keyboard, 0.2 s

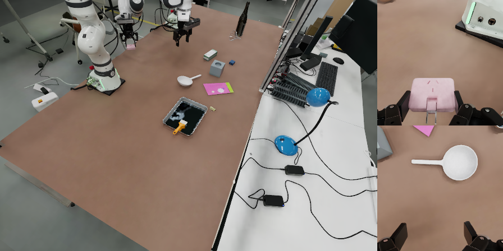R 1 631 1133, -1 100 0, -71 -1 -70, 87. L -411 777 1310, 17 66 -73, -97 0 -23, 65. Camera 867, 6 82 58, 100 -7 0

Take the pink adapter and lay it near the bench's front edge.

L> a8 f15 w3 e1 x39
